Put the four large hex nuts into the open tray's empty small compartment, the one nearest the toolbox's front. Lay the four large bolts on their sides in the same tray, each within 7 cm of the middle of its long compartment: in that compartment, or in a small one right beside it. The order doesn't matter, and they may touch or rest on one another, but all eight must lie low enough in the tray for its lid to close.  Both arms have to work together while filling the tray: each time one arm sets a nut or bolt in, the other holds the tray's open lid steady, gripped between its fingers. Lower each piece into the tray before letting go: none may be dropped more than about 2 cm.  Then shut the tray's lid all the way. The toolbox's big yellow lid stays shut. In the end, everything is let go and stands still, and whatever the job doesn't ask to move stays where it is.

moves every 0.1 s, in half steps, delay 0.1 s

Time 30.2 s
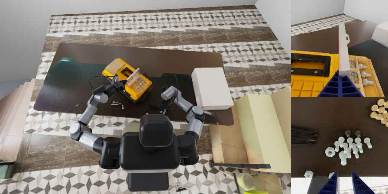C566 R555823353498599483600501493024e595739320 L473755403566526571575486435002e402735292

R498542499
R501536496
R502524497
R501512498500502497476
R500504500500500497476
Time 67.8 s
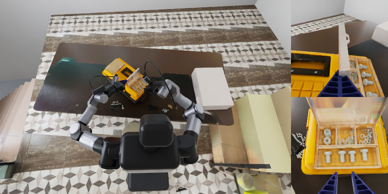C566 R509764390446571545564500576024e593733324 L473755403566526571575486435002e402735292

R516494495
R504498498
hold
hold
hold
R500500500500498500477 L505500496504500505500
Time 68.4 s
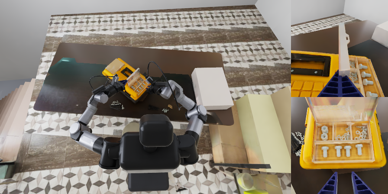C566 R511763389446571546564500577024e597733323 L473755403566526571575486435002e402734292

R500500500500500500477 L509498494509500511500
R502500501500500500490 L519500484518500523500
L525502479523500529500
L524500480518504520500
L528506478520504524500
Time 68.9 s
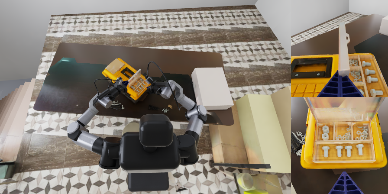C566 R511763389445571545564500577000e597733323 L476755401561526575576507436002e400731291

L519504484519500521500
L528506476526500529500e525574476
L534514470538500543500
L539520467540500547500
L535528469540498547500
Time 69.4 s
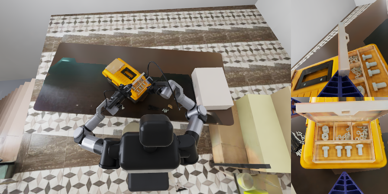C566 R511763389445571545564500577000e597733323 L485759394552522582564553445002e407749284

L533532472540500547500
L528538476539500545500
L525542479540500547500
L519540484533500539500
L514536488528500533500
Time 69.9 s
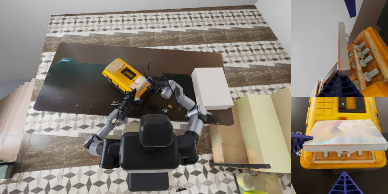C566 R511763389445571545564500577000e597733323 L491768388545512589535589470002e419764274

L509524491521500522500
L505516496511502513500
L504506498505502504509
L503500500502500501509e507506493
L502496501502500501505
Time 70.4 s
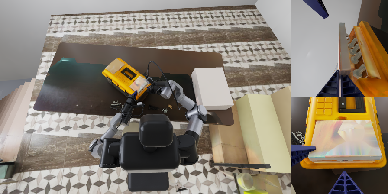C566 R511763389445571545564500577000e597733323 L493773386544508590521596481007e425769268

L499494502
L499496502
L499496502
L499494502
L500494503
L500496503
L499494504
L499494504
L499494502
L499494502
L499494504
L499494504
L500494503
L500494503
L499494504
L499494504
L500494503
L500494503
L499494504
L499494504
L500494503
L500494503
L499494504
L499494504
L500494503
L500494503
L499494504
L499494504
R493504507 L492494494
R486506512 L483494485
R474512518 L467488464501500498517
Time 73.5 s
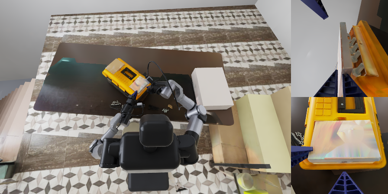C566 R510764390445571545564500577000e595733323 L491773384543508590520596481009e424769264

R467516525 L455480450503500500517
R469526522 L453470446503500500509
R476532520 L454460447
R483542513 L468466462
R488544506 L478476476
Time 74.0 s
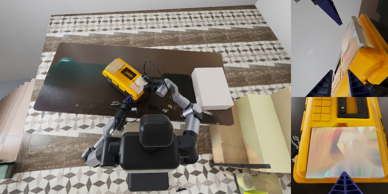C566 R503771396445570546564500577000e589735325 L480768372543508590521596482026e416763253

R494538501 L490484490
R497528500 L498490499
R497514500 L502492501
R498506499 L502492501
L502492501
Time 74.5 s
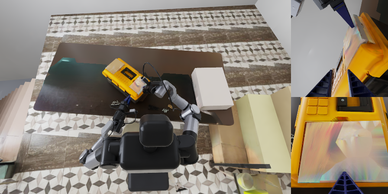C566 R503776396445571545564500577000e587737324 L479767370543508590521596482026e415761250

L502492501
L502492501
L500494503
L500496503
L502496501
L502496501
L500496503
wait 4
R500504500
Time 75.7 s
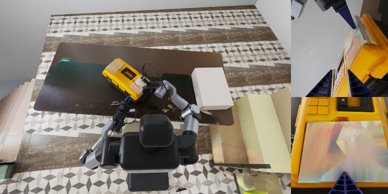C566 R502776396445571545564500577000e587737324 L479766370543507590521596482026e414761250

R500506500
R500506500
R500506500
R500506500
R501506498
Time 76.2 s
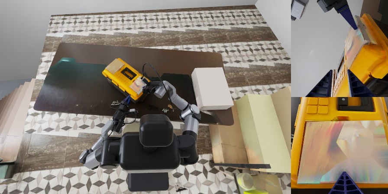C566 R502777396445570545564500577000e587738324 L479766370543507590521596482026e414761250

R501508498
R501510498
R500500500
R500500500500500500500
hold
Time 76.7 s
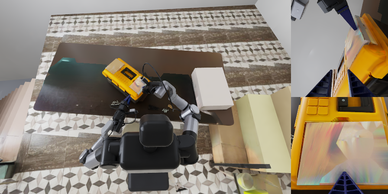C566 R502777397445570546564500577000e587738324 L479766370543507590521596482026e414761250

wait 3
R501492498
R501484498
R505462496498502499540
R512446494498502499540
R530442480502500501529
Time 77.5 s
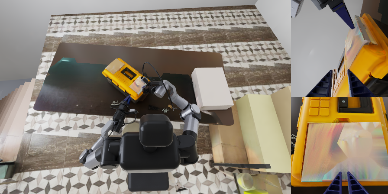C566 R503773396446571545564500577021e588736324 L479766370543507590521596482026e414761250

R548450461500500500510
R549462459
R539468467
R529480477
R519484484
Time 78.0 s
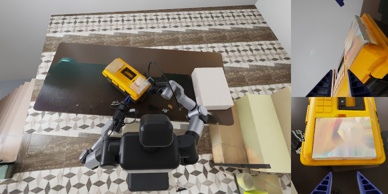C566 R513763387446571545564500577040e598732322 L479766370543507590521596482026e414761250

R509492491
R504496498
hold
hold
hold
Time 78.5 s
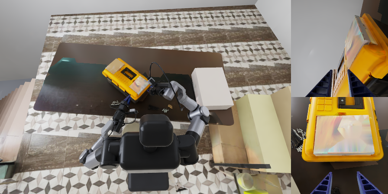C566 R515761386446571545564500577040e601732321 L479766370543507590521596482026e414761250

hold
hold
hold
hold
hold
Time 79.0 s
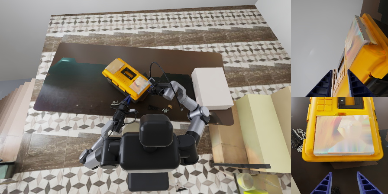C566 R515761386446571545564500577040e601732321 L479766370543507590521596482026e414761250

hold
hold
hold
hold
hold
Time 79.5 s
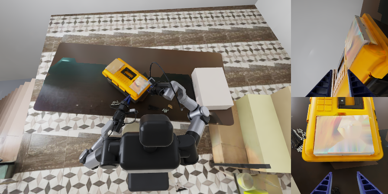C566 R515761386446571545564500577040e601732321 L479766370543507590521596482026e414761250

done
